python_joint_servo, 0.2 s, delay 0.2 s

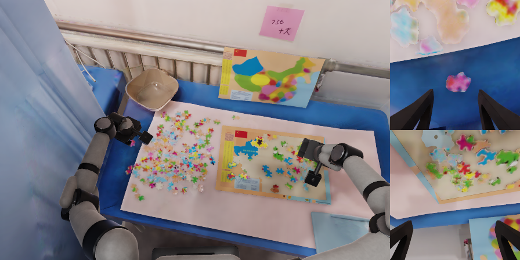R joints -89 69 -104 -82 -53 -26 -21, 402 -449 157, 39 -20 -90, 45 89 0, 89. L joints -37 33 -27 -70 -44 -20 -82, 553 250 40, 1 -1 -100, -87 50 -1, 48. Camera -3 6 1101, 49 -2 -87, -4 -100 0
right.servo_j([-1.551, 1.212, -1.822, -1.430, -0.920, -0.452, -0.375])
right.gripper.move(0.089)
left.servo_j([-0.645, 0.568, -0.468, -1.218, -0.771, -0.346, -1.436])
left.gripper.move(0.048)

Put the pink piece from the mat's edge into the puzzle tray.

right.gripper.move(0.090)
left.servo_j([-0.636, 0.575, -0.463, -1.225, -0.773, -0.355, -1.434])
left.gripper.move(0.049)
